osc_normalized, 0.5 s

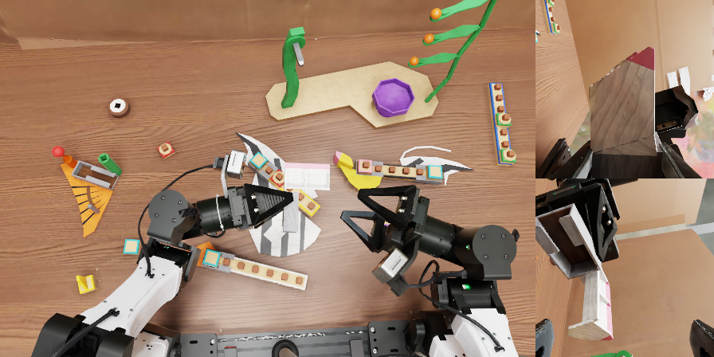R 208 -102 286, 42 91 8, 10 -13 99, 83. L 237 7 250, 14 -99 4, -16 2 99, 38. Camera 44 46 888, 34 -2 -94, -6 -100 0

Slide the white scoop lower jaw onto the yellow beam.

[-0.014, 0.192, -0.084, -0.175, -0.350, 0.351, -0.78, 0.000, -0.002, 0.000, 0.000, 0.000, 0.000, 1.00]
